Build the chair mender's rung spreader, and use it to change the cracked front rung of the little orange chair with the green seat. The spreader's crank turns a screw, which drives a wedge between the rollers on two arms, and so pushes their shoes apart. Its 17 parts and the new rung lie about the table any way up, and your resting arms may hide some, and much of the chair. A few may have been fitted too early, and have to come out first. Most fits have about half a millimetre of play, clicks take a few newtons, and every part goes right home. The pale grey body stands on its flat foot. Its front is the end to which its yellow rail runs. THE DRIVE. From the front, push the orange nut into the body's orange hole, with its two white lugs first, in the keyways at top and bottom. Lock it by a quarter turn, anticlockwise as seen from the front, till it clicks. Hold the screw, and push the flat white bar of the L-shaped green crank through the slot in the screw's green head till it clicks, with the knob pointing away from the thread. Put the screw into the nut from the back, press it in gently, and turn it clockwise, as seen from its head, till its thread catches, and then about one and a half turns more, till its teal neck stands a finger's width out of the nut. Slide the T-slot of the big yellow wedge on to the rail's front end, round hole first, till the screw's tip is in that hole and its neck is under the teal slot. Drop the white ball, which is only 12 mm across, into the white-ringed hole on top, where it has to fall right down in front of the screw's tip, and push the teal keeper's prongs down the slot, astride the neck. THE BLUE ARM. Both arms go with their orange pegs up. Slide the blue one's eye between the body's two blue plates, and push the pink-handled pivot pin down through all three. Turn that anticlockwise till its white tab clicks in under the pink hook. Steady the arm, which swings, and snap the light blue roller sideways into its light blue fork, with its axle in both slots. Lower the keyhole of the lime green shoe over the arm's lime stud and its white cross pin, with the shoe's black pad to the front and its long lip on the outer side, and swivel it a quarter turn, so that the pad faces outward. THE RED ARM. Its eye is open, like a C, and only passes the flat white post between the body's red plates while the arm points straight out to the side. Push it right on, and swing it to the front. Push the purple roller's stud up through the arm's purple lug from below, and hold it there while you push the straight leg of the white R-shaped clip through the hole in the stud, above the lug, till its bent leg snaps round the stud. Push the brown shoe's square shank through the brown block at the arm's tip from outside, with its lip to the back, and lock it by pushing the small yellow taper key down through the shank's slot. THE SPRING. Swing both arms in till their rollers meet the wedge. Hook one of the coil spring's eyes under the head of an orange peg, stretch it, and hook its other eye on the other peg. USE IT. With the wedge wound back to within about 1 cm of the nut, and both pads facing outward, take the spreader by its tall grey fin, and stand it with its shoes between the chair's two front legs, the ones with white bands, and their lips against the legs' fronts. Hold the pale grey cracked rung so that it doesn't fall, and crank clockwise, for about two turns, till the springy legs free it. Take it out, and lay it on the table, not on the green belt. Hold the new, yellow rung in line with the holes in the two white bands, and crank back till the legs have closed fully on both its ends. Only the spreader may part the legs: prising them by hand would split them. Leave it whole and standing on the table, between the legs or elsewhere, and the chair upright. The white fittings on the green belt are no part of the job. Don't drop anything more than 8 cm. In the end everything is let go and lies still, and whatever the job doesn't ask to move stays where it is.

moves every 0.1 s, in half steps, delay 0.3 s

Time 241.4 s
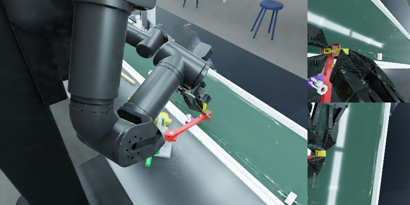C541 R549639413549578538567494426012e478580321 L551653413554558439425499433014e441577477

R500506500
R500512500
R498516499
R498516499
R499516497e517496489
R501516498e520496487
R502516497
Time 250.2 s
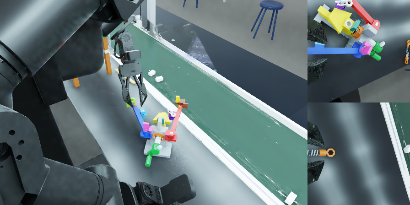C541 R527672314559580511518500402030e452543290 L485647412517585451406499466031e416566496

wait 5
R499502502
R500506500
R500506500
R502504501
R502502501
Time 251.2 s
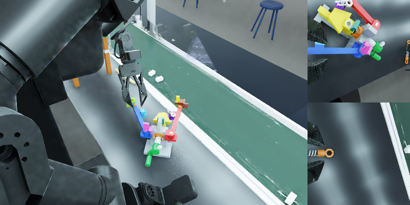C541 R528673314559580511518500402030e452545290 L485647412517585451406499466031e416566496

R502504501
R500502500
R502498501
R502496501498500499470
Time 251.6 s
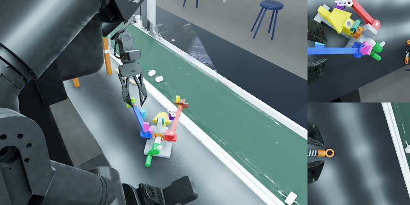C541 R528674314559580511518500402030e453545291 L485647412517585451406499466031e416566496

R502498501498500499470
R498500499500500500479
R498500499500500500488
R498500499500500500488
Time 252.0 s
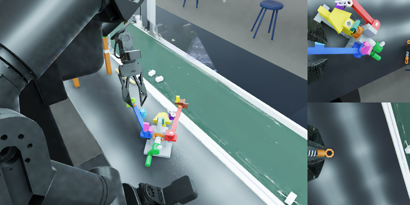C541 R528674314559580511518500402017e453545291 L485647412517585451406499466031e416566496

R498500499500500500488
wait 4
R500478500 L502510494503500499500
R500460500 L504516491
R502456497 L504516486502500501500
R502470497 L503512492
R502486497 L502514489
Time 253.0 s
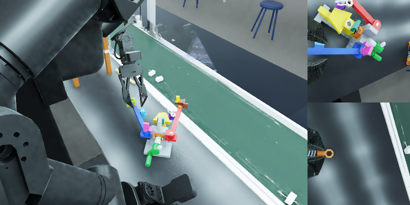C541 R527671315559580511518500402013e452544290 L486648411517586452406500466031e417567495

R504494498 L501518491
R503498499 L500518488502500501500
R503498499 L501512491
R503498499 L501510491
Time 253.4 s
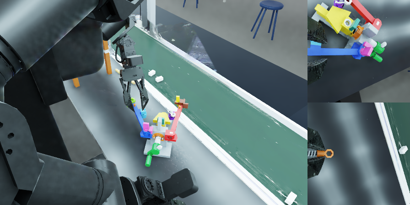C541 R527666314559580511518500402013e451539288 L487651410517586452406500466031e419569493

R504498501 L500512493
R504498501 L499514490
L501512491
L501508496
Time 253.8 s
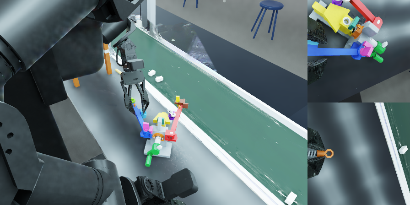C541 R527666314559580511518500402013e451539288 L487653408517587453406500466031e420570492

hold
L497500498500500500468
L498500496498500499468
L499500497498500499477
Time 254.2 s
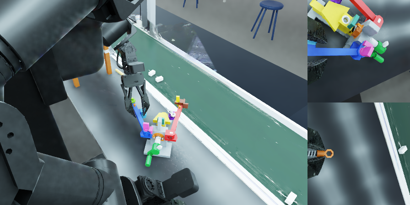C541 R528666314559580511518500402013e452539288 L487655407517587453406499466031e421571491

L499498497500500500484
L499498497500500500484
L499500497500500500484
hold
